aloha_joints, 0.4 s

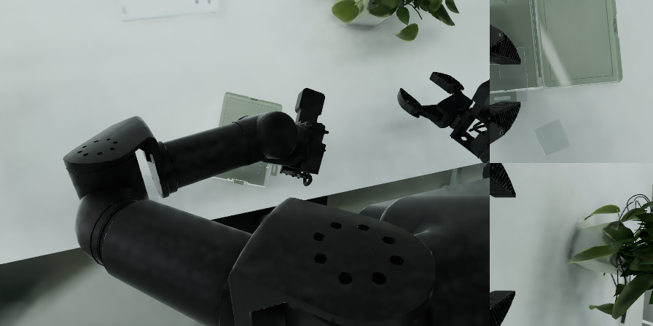R joints 48 -23 -10 -107 -16 1 16, 263 -327 88, 78 22 -59, 27 -96 -1, 105. L joints -34 46 -90 -121 111 34 75, 131 102 80, 0 0 -100, -45 -89 0, 46. Camera 134 314 857, -1 -17 -98, -18 -97 17
[-0.590, 0.807, -1.562, -2.119, 1.943, 0.585, 1.307, 0.44, 0.834, -0.402, -0.175, -1.874, -0.286, 0.024, 0.274, 1.00]

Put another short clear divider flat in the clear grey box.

[-0.393, 0.939, -1.457, -2.206, 1.953, 0.135, 1.319, 0.34, 0.834, -0.402, -0.175, -1.874, -0.286, 0.024, 0.274, 1.00]
